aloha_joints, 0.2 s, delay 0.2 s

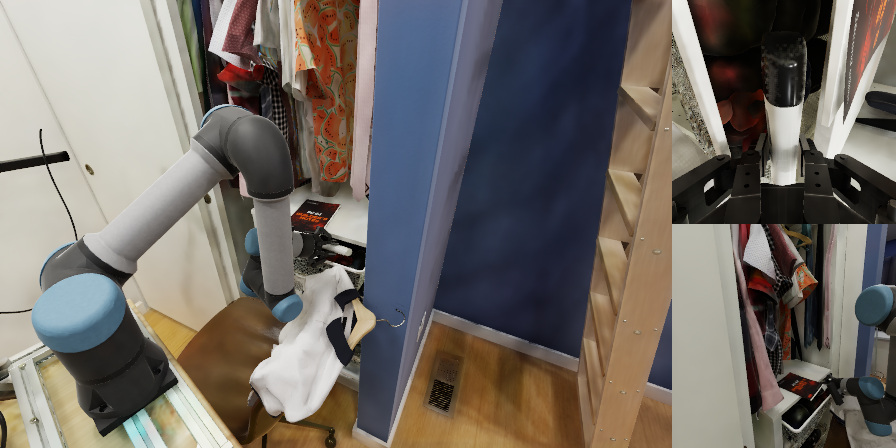R joints -188 -29 122 -243 -92 -102, 626 44 -29, 85 -14 -50, 52 15 84, 25. Camera 24 -549 636, 60 57 -56, 68 -73 -1
[-3.275, -0.513, 2.134, -4.233, -1.599, -1.785, 0.30]

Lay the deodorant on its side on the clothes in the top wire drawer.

[-3.271, -0.508, 2.133, -4.232, -1.601, -1.783, 0.00]
